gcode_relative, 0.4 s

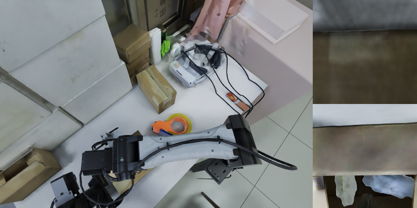R 263 23 143, 20 3 -98, -11 -99 -5, 0. L 242 101 55, -7 -71 -70, 100 -9 0, 95. Camera 145 -5 750, 30 -28 -91, -69 -73 0

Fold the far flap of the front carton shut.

T1 G91 G1 X59.1 Y-5.4 Z10.9 A5.6 B3.9 C0.6 S0.0
T2 G91 G1 X0.0 Y0.0 Z0.0 A0.0 B0.0 C0.0 S88.1
